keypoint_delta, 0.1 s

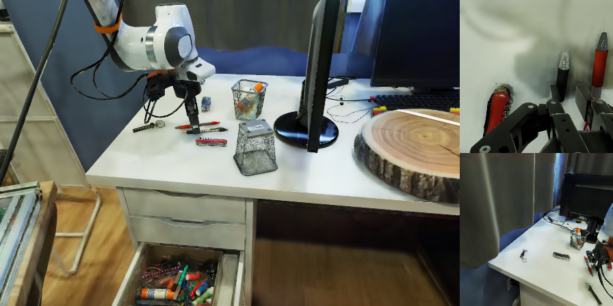R -109 462 812, 11 99 2, -17 0 98, 25. Camera 478, -1 56 83, 100 2 0

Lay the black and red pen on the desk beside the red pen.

R500498499500499497498499506
